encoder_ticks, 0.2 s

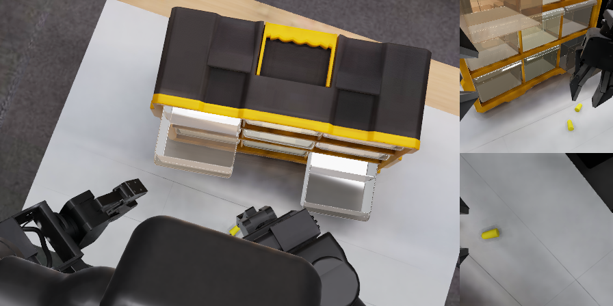R joints 7 -28 52 -114 73 7 73, 170 -21 86, 2 22 -97, 67 72 18, 33. L joints 75 51 -1 -142 -73 10 -8, 155 174 221, 64 -44 -63, -55 30 -78, 33. Camera 110 -4 1248, 15 5 -99, 33 -94 0
2122,1728,2641,753,2876,2127,2875,33,2898,2623,2037,431,1221,2161,1959,33

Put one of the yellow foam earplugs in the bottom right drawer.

2090,1757,2646,785,2858,2115,2918,32,2900,2640,2057,421,1253,2157,1920,32
